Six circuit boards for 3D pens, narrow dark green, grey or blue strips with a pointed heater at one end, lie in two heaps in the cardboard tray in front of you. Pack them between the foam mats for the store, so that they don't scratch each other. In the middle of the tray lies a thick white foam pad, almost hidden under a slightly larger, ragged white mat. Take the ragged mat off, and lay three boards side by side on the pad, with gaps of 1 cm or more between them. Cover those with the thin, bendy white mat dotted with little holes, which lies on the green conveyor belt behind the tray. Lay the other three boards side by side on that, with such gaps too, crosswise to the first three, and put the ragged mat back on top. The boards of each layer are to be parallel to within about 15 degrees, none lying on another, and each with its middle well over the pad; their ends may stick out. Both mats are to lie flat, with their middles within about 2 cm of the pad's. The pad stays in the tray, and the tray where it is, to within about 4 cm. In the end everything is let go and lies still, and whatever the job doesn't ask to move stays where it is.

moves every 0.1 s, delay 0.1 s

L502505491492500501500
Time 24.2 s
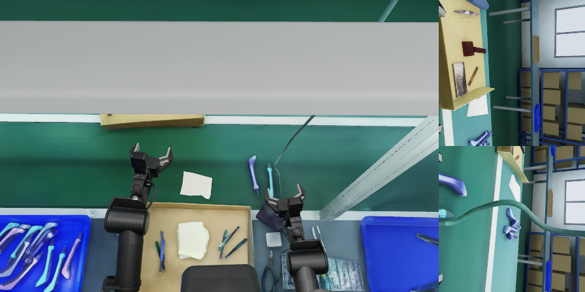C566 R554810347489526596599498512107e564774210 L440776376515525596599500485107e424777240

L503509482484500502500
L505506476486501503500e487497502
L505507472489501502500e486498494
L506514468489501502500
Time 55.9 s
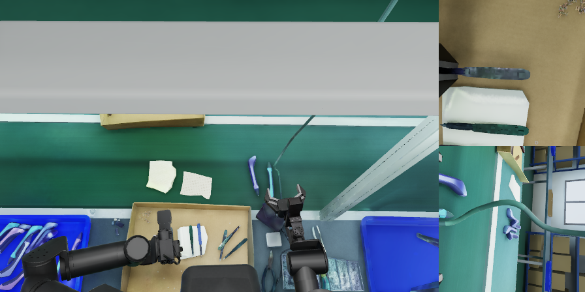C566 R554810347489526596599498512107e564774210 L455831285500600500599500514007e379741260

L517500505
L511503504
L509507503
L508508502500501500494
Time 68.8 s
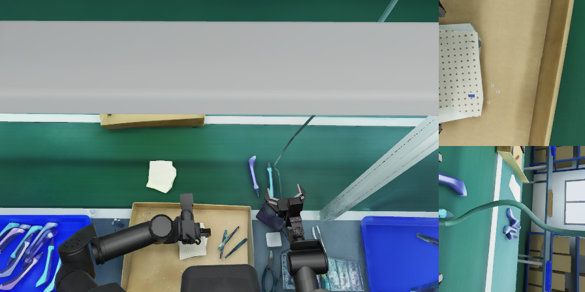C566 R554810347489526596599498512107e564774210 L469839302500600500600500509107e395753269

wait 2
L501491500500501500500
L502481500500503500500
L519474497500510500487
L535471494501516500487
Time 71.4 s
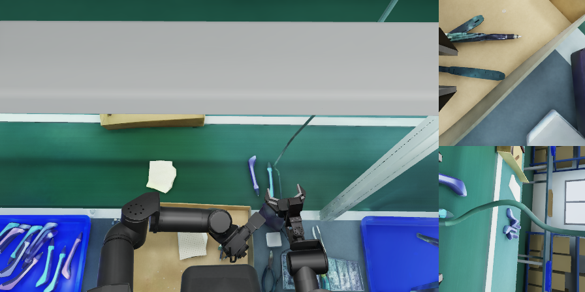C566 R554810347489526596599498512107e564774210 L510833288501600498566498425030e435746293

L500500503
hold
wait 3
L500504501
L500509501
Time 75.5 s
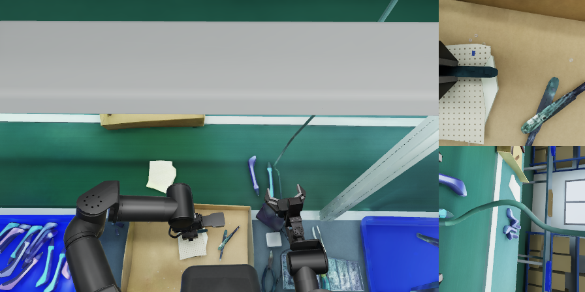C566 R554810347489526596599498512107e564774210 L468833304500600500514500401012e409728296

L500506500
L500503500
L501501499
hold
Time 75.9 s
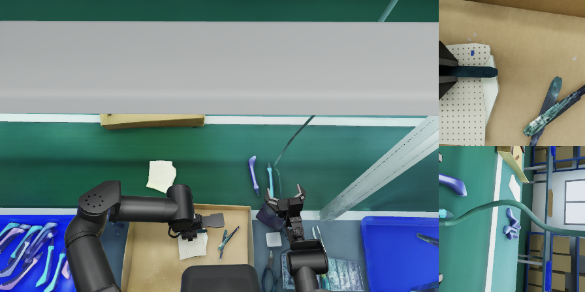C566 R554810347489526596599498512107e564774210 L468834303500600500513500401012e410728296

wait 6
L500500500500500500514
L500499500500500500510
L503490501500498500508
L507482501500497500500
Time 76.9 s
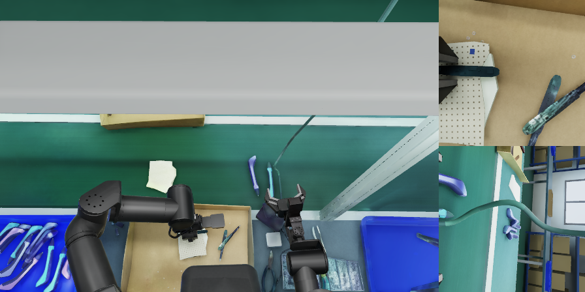C566 R554810347489526596599498512107e564774210 L469833303499600499514499401021e411729297

L521485504500493500500
L532492504500490500500
L538496503500488499500
L522499502500493499500
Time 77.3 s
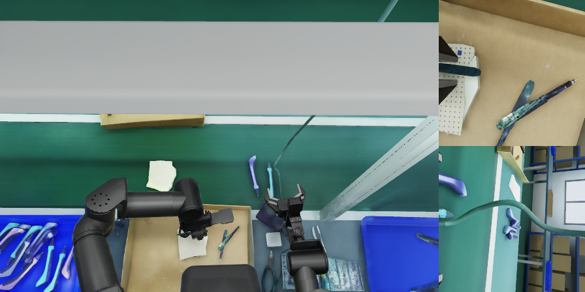C566 R554810347489526596599498512107e564774210 L480828304500600500527500404021e417731298

L521500502500494500500
L529500503500490500500
L537500502500489499500
L523501502500493500500e520502503
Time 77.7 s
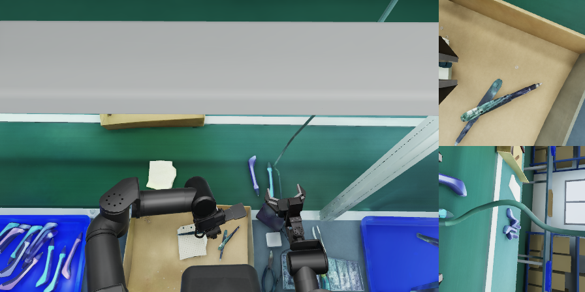C566 R554810347489526596599498512107e564774210 L492828305500600500540500408021e427735299

L523502502500492500500
L525503504500489501500
L526504502500490500500
L518503502500493500500
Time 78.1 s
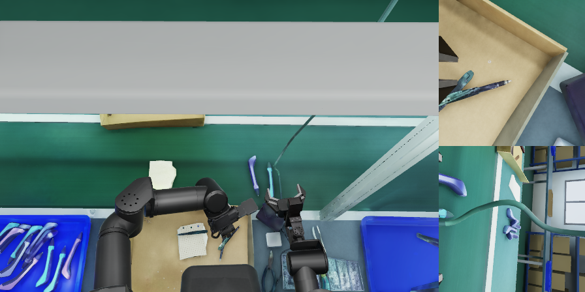C566 R554810347489526596599498512107e564774210 L501829306500600500551500414021e434736299

L514503501500493500506
L513504501500492500506
L511505500499493500500e507512494
L509504500500494500500e505512494
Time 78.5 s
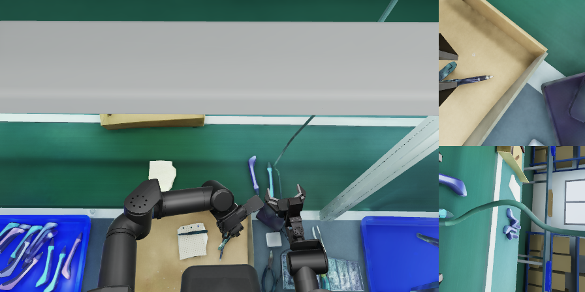C566 R554810347489526596599498512107e564774210 L507831306499600500560500420027e439739297

L508503499500494499500
L507502499499496499500
L506503501500493500500
L507503501500489500500
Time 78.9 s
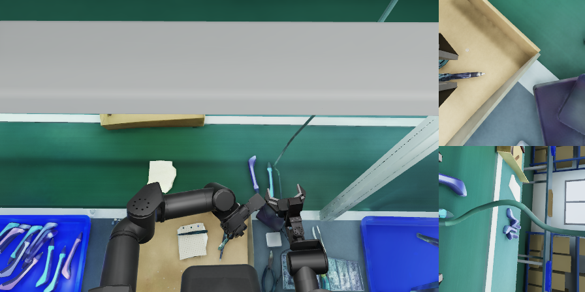C566 R554810347489526596599498512107e564774210 L510832306500600500568500427027e440742295

L506504499499488500500
L503502499500493500500
hold
hold
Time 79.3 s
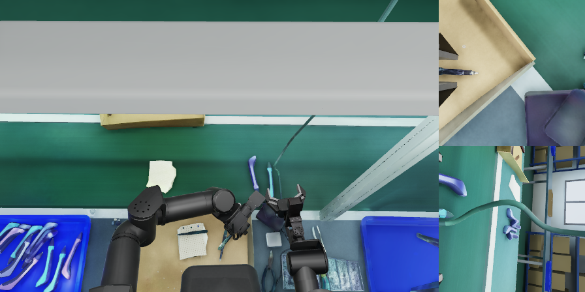C566 R554810347489526596599498512107e564774210 L511833306500600500574500433027e441744294

hold
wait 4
L501505501
L502509501
L501513501
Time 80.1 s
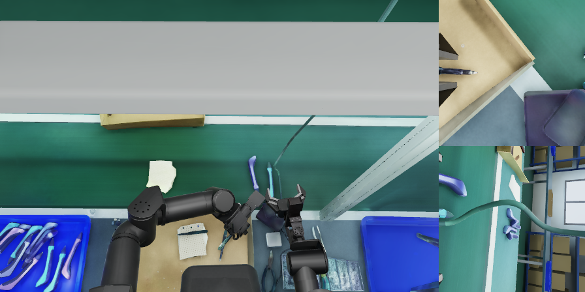C566 R554810347489526596599498512107e564774210 L511834307500600500574500433027e441745294

L500515500
L499512499
L500508499
L501504500500500500474
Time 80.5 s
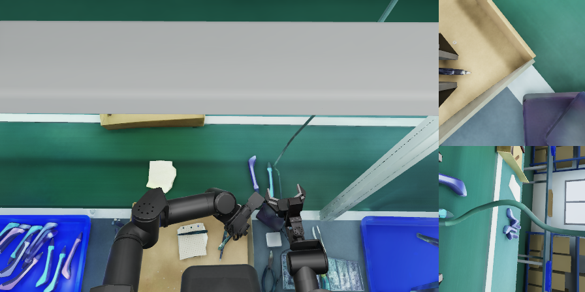C566 R554810347489526596599498512107e564774210 L512839307500600500574500433027e443746293

L500501500500500500474
L500500500500501500486
L500500500500501500494
L499501500500500500494
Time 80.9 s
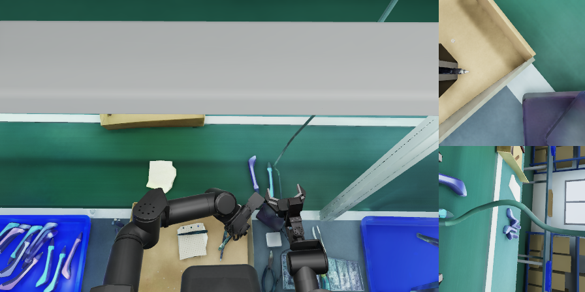C566 R554810347489526596599498512107e564774210 L512839306500600499574499433007e443746293

L500501500500500500494
L499492500
L497483500
L485474497500509500494
L472469493500517500494e469490505
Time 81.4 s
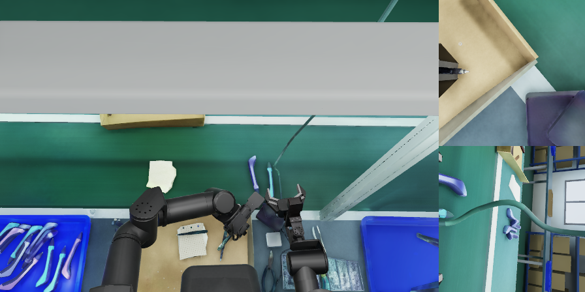C566 R554810347489526596599498512107e564774210 L509833305500600499570499429007e438744294

L467480493501517500494e467494501
L468493492500514499494
L469498490500512499494
L468498491500514500494
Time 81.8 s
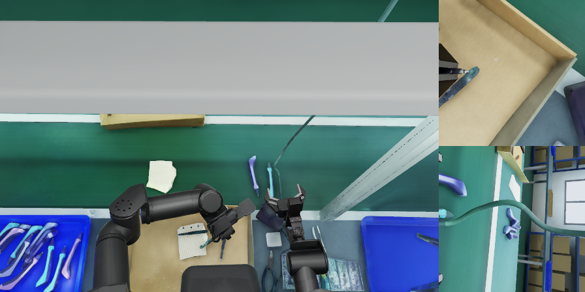C566 R554810347489526596599498512107e564774210 L495828302500600500553500415007e427742295

L469499490500515500494
L476499493500511500494
L480501493500511500494
L483503495500513500494e488487503
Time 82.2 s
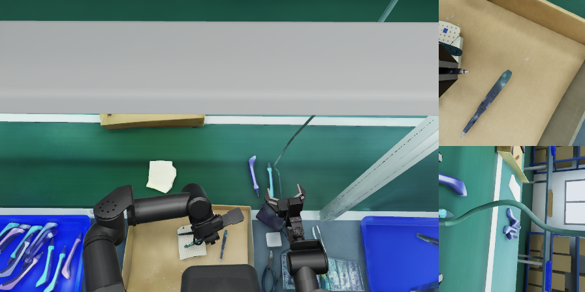C566 R554810347489526596599498512107e564774210 L484829299500600500536500407007e418739294

L484503495500511500494e491484505
L488501499501507500494
L492504498500507501494
L496507498500508500494
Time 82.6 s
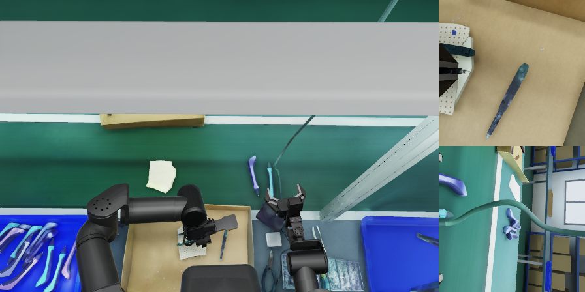C566 R554810347489526596599498512107e564774210 L479831298500600500522500402007e415735296

L497507498500508500494e503490506
L497506498500507500494e504488507
L497504501500506501494
L498504499500503501494
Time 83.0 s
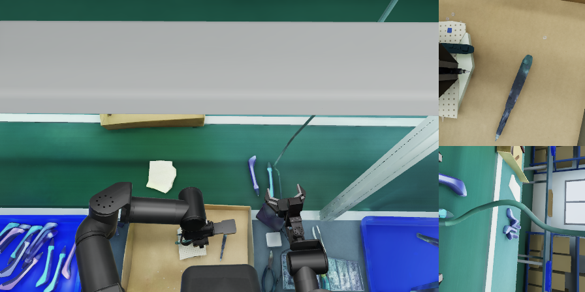C566 R554810347489526596599498512107e564774210 L478833297500600499513499401007e416733297

L500506500
L500504500
L500502498
hold
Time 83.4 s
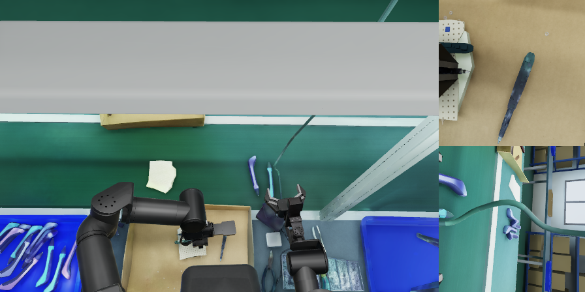C566 R554810347489526596599498512107e564774210 L477834297499600500512500401007e417733297

hold
hold
hold
L501500500500500499514
L501499500500500499513
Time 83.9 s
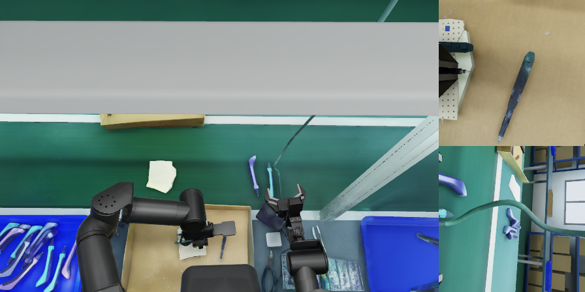C566 R554810347489526596599498512107e564774210 L478834297500600500512500401009e417733297

L501492499500499500510
L502485498500498500500
L510485495500491500500
L516488492500484500500e504506499
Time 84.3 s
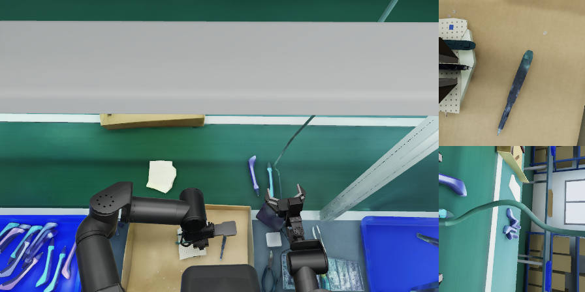C566 R554810347489526596599498512107e564774210 L479830296499600500519500402019e417733297

L519495489500482499500e505509497
L518499490500482499500
L517502488499482499500
L516502489500482500500
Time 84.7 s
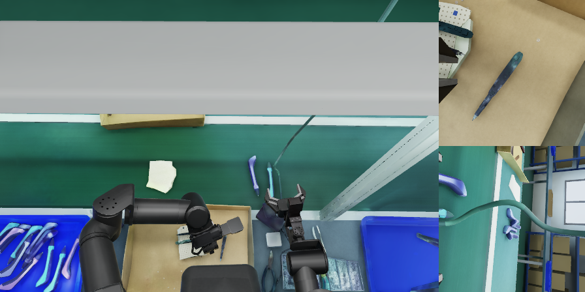C566 R554810347489526596599498512107e564774210 L486829291500600500545500410019e418737295

L514503489500482500505
L514504490499482499505
L512504491499482499500
L510504492500482499500
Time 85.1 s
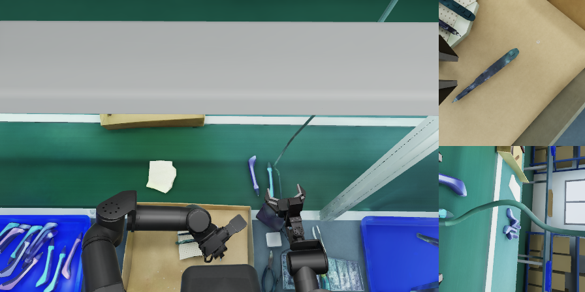C566 R554810347489526596599498512107e564774210 L492830287500600500567500426023e418743292

L506503494500489499500
L505502494499490500500
L506502497500486500500
L505502496500489499500
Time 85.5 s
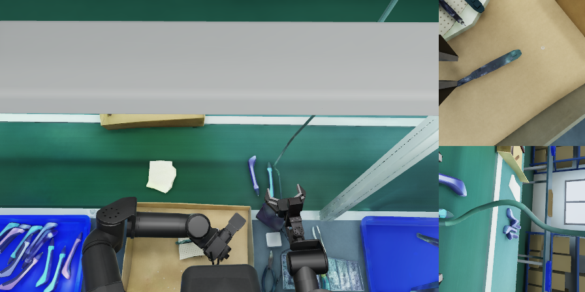C566 R554810347489526596599498512107e564774210 L495831285500600500580500440023e417747289

L504502495500488499500
L505502496500484500500
L504502496499490500500
L503501497499489499500e498501499
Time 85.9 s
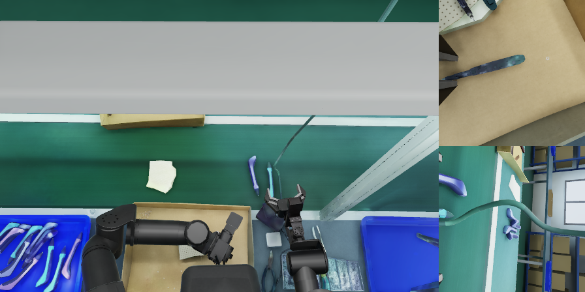C566 R554810347489526596599498512107e564774210 L496832283499600499589500454023e416751285

L503501499500483499500e496502497
L501502498500483500505
L501502497500483500505
L501500498500489499500
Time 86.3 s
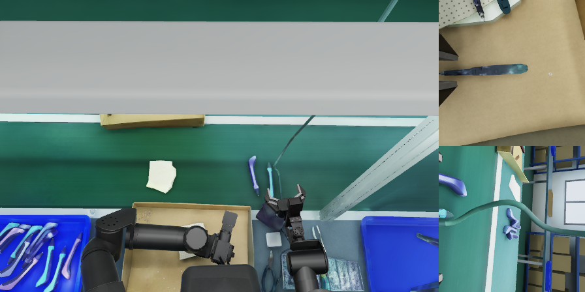C566 R554810347489526596599498512107e564774210 L497833284500600500598500478027e415753283

L501499499500497499500
L500499502
L500499502
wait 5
L501505500
L501509500
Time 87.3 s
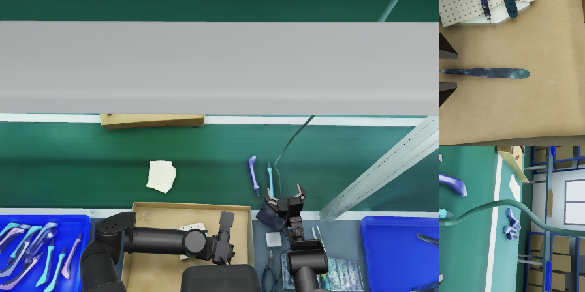C566 R554810347489526596599498512107e564774210 L497834284501600500598499481028e415754282

L500513499
L500515498e506498504
L500512498e505497506
L499507500
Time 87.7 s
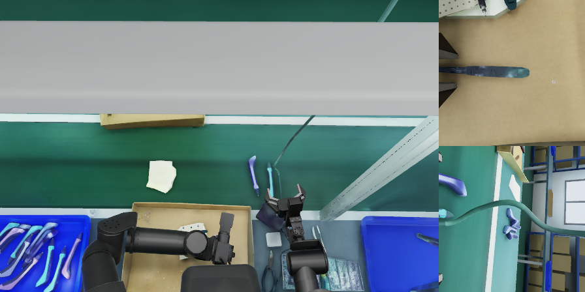C566 R554810347489526596599498512107e564774210 L498838283501600500598499481028e416754282

L499504500500500501473
L500502499500500500473
L500501499500500500485
L500501499499500500494
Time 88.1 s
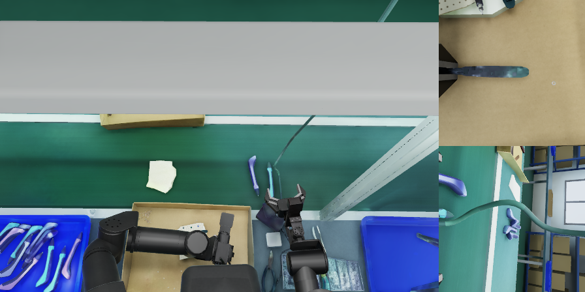C566 R554810347489526596599498512107e564774210 L498839284501600500598499481007e416754283

L500501499499500500494
L500500499500500501494
L498491500500501501494
L498482500
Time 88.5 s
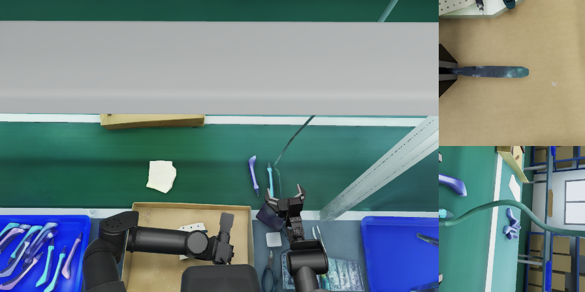C566 R554810347489526596599498512107e564774210 L497837283500600499598500480007e415751284

L490476503500509499494
L482474504500517499494e484471517
L474481507501518500494e482468516
L470489507501518501494
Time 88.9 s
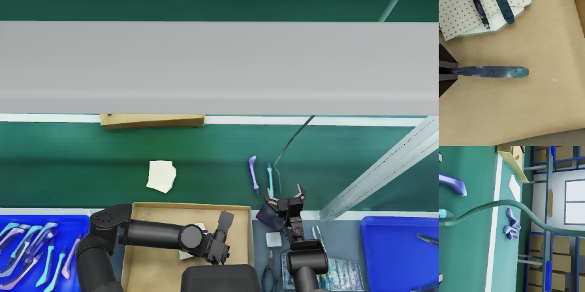C566 R554810347489526596599498512107e564774210 L491829284501600499592499462007e410745287

L469496505501518501494
L471498506501518500494
L472499505500518500494
L473499505501518501494
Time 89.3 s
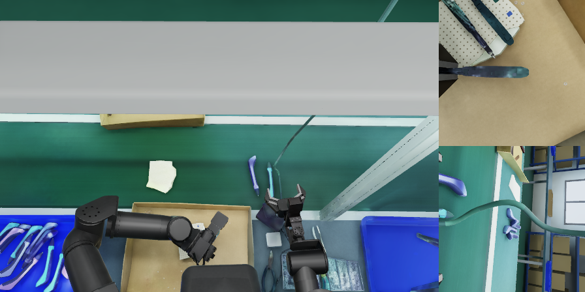C566 R554810347489526596599498512107e564774210 L477828285501600499576499435007e404736290

L475499505501518501494
L478499503500519500494
L479499504500518500494
L480499504500518501494
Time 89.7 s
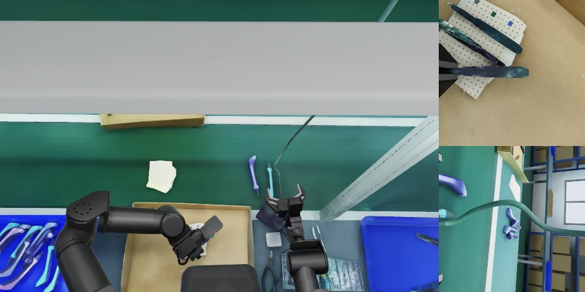C566 R554810347489526596599498512107e564774210 L468828287501600499555499417007e401731290

L483501503501518501494
L485502503501518500494e496497498
L491501500500510500494e497500498
L496503500500510500494
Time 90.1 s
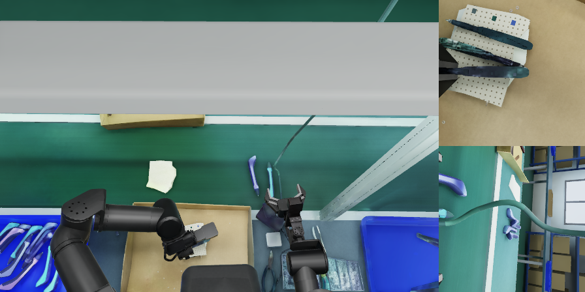C566 R554810347489526596599498512107e564774210 L463829288500600500538500408007e400728291

L495506500500514500494
L496504500500511500494
L498504500500510500494
L498506500500513500494
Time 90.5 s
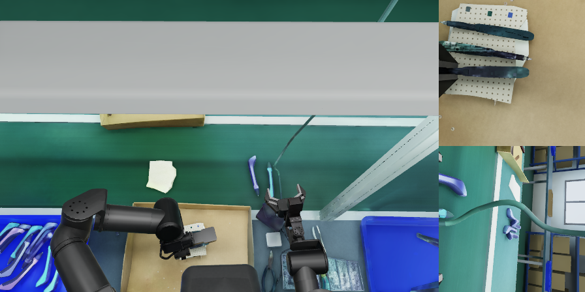C566 R554810347489526596599498512107e564774210 L462832288500600499519499402007e401728292

L498504499500511501494
L499503499500505501494
L500504500
L500504500
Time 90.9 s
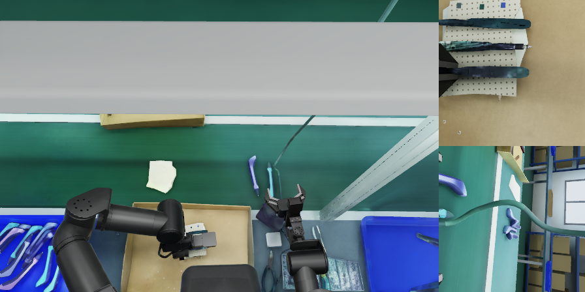C566 R554810347489526596599498512107e564774210 L461833288500600500512500401007e402728292

L500504499
L501502500
hold
hold
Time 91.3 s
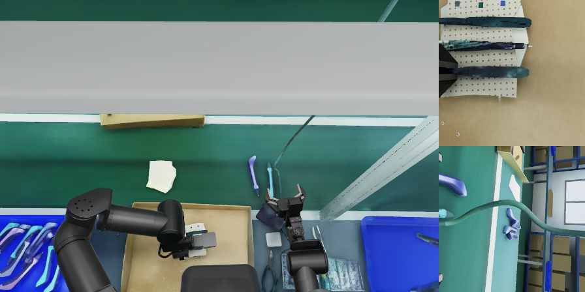C566 R554810347489526596599498512107e564774210 L461834288500600499512500401007e402728292

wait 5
L500499500500500500514
L500499500500500500513
L499489501500498500513
L498480503500496500505
L493479517501492500513
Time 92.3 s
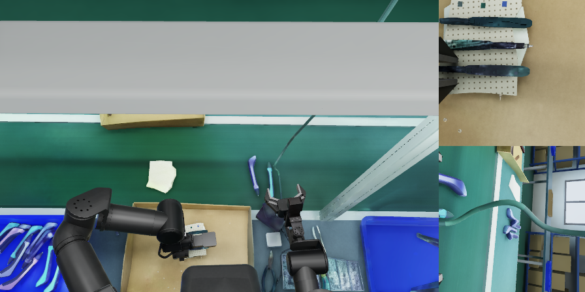C566 R554810347489526596599498512107e564774210 L461830288499600499515499401021e400726292

L487482527501488500512
L485484530501487500507
L484491531501488500513
L483497533501488500511
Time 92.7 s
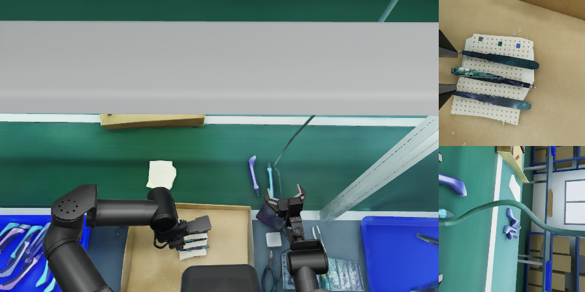C566 R554810347489526596599498512107e564774210 L456825298500600499532499405036e396722291

L482499534501487500507
L488499523501491500500
L488499523500491500512e497503497
L486500528500489500512e498503497
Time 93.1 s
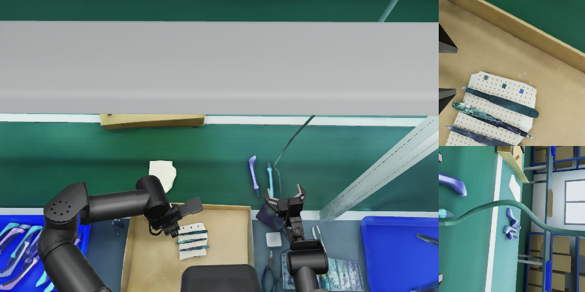C566 R554810347489526596599498512107e564774210 L451824309500600499545499411047e394720290

L482500534501487500508
L489500519500492500500
L489499520500491500511
L486499527500488500511
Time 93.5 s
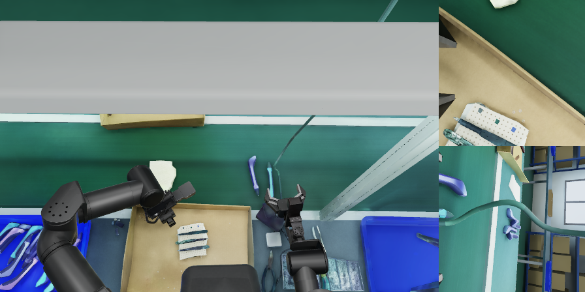C566 R554810347489526596599498512107e564774210 L446825319500600499558499418058e394720290

L485499530501487501507
L486499530500486500513
L484500532500485500512
L487500525501488500507
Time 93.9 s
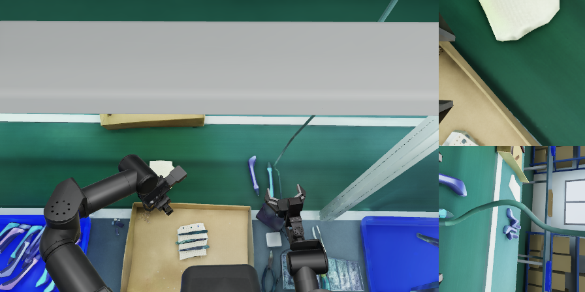C566 R554810347489526596599498512107e564774210 L439825332500600499573499432074e396721291

L489501523501487500513
L486504527500483500511
L485510528500481500518
L488515523500481500513e516518504
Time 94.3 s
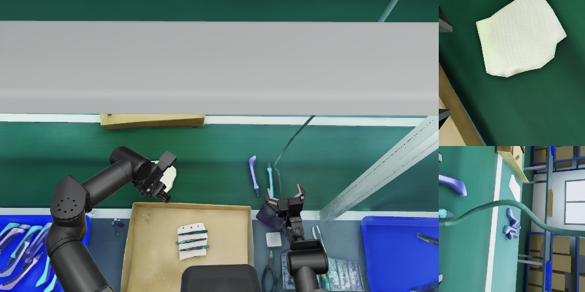C566 R554810347489526596599498512107e564774210 L435826343501600500587499450089e400723293

L493511511500489500508e510514501
L497512505499489500512
L497515507499487500510
L497513505500490500507
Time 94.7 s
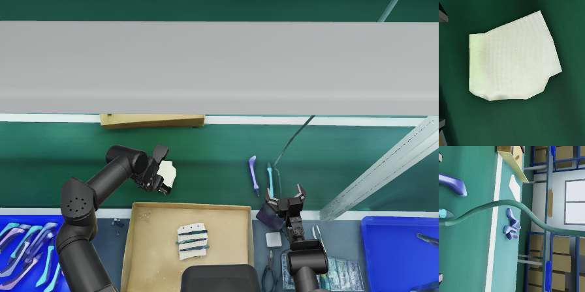C566 R554810347489526596599498512107e564774210 L432832348500600499595500467105e404727294

L497511502500495500500
L499511502
L499510501
L499507500
